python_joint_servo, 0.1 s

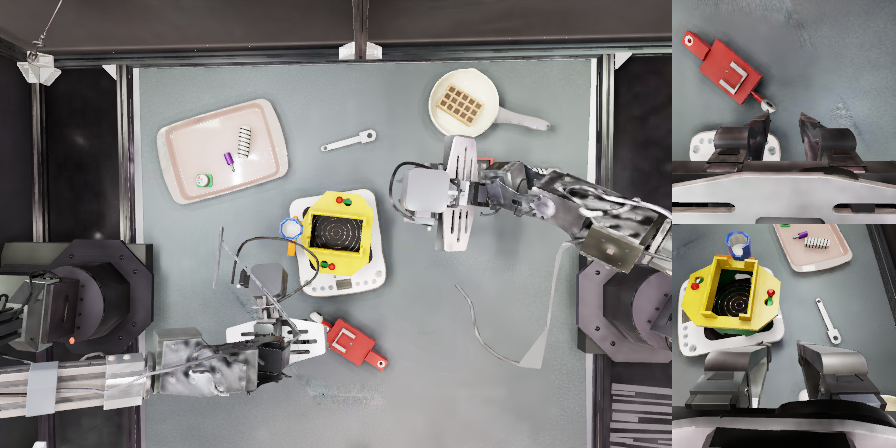R joints -31 -1 34 42 24 -62, 179 -68 136, 7 66 -75, 100 -5 5, 23. L joints -6 6 29 -4 47 -101, -44 109 86, -7 -11 -99, -9 99 -10, 28. Camera 149 -1 773, -3 6 -100, 0 -100 -6
right.servo_j([-0.539, -0.019, 0.586, 0.727, 0.417, -1.081])
right.gripper.move(0.023)
left.servo_j([-0.106, 0.108, 0.505, -0.065, 0.823, -1.771])
left.gripper.move(0.028)

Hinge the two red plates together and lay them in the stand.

right.servo_j([-0.623, -0.064, 0.633, 0.687, 0.475, -1.118])
right.gripper.move(0.024)
left.servo_j([-0.097, 0.110, 0.520, -0.176, 0.780, -1.744])
left.gripper.move(0.029)
